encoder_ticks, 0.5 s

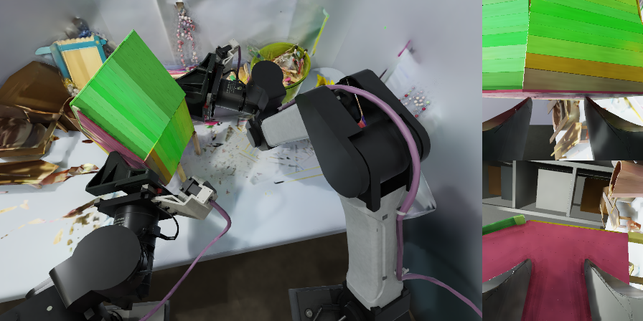R joints 22 130 68 76 -54 97, 403 100 177, 23 96 14, 11 12 -99, 54. L joints -53 38 13 12 -51 61, 247 158 187, 99 -1 -13, -13 -32 -94, 54. Camera 60 -1 557, 45 -7 -89, -8 -100 3
2296,3522,2818,2915,1437,3155,54,1446,2476,2200,2184,1463,2746,54

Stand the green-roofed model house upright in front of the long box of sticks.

2313,3560,2801,2958,1388,3171,54,1457,2506,2176,2219,1513,2721,54
